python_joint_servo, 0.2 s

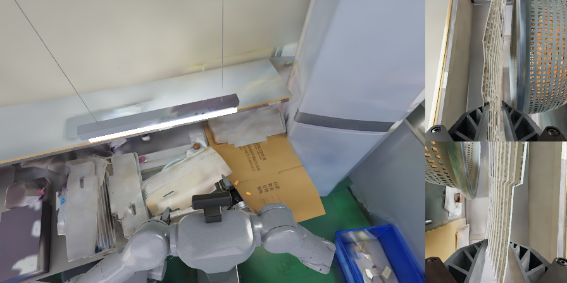R joints 71 49 -136 -109 -62 29 -34, 343 -71 115, 94 33 9, -8 -4 100, 18. L joints 146 -31 -61 -115 51 31 61, 216 200 126, 96 -27 6, 7 3 -100, 13. Camera -184 7 1273, 54 -4 -84, -11 -99 -3
right.servo_j([1.233, 0.859, -2.365, -1.896, -1.078, 0.502, -0.596])
right.gripper.move(0.018)
left.servo_j([2.557, -0.534, -1.070, -2.012, 0.896, 0.548, 1.066])
left.gripper.move(0.013)

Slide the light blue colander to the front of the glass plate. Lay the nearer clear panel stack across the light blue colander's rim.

right.servo_j([1.233, 0.869, -2.369, -1.877, -1.079, 0.498, -0.602])
right.gripper.move(0.000)
left.servo_j([2.548, -0.545, -1.062, -1.996, 0.900, 0.545, 1.061])
left.gripper.move(0.000)
